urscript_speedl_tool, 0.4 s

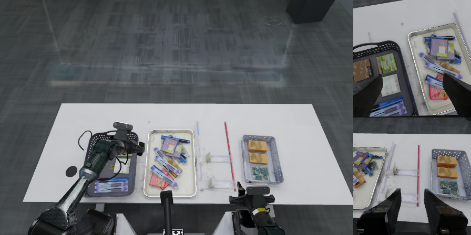R 262 818 197, -4 59 81, 100 3 3, 38. L -205 794 368, 16 87 47, 97 -5 -24, 97. Camera 1031, -1 84 54, 100 1 0

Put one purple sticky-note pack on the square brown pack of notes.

speedl(in_tool([0.000, 0.000, 0.000, 0.00, 0.00, 0.00]), a=5) # right
rq_move(156) # right
speedl(in_tool([0.041, 0.063, 0.112, -0.05, -0.14, 0.05]), a=5) # left
rq_move(0) # left
